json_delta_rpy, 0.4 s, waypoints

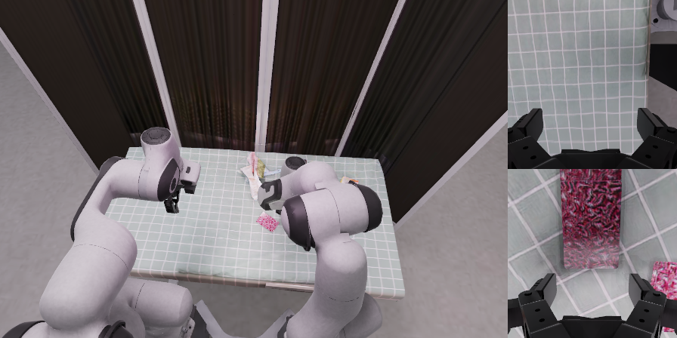R 492 -135 35, 1 0 -100, -90 44 -1, 66. L 331 238 315, 2 0 -100, -100 3 -2, 85. Camera -143 -30 1227, 56 3 -83, 10 -99 3

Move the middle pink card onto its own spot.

{"right": {"position": {"x": -2.5, "y": -9.4, "z": 3.0}, "rotation": {"roll": 0.2, "pitch": 1.0, "yaw": 0.1}}}
